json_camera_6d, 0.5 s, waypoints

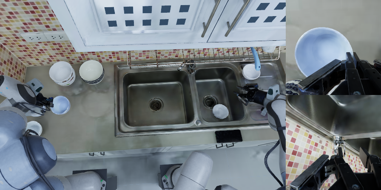R 558 -29 1159, -58 -32 75, -56 82 -8, 37. L -520 58 1111, 20 32 92, -98 11 17, 6. Camera 1210, 0 -35 -93
{"right": {"position": [0.558, -0.029, 1.159], "rotation": [0.589, 0.468, 0.659, -0.561, 0.824, -0.084], "gripper": 0.037}, "left": {"position": [-0.520, 0.058, 1.111], "rotation": [0.049, 0.939, -0.340, -0.978, 0.114, 0.173], "gripper": 0.006}}

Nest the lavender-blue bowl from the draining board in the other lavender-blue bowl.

{"right": {"position": [0.685, -0.122, 1.240], "rotation": [0.470, 0.690, 0.550, -0.804, 0.592, -0.055], "gripper": 0.036}, "left": {"position": [-0.691, 0.056, 1.129], "rotation": [0.053, 0.932, -0.360, -0.975, 0.125, 0.181], "gripper": 0.000}}
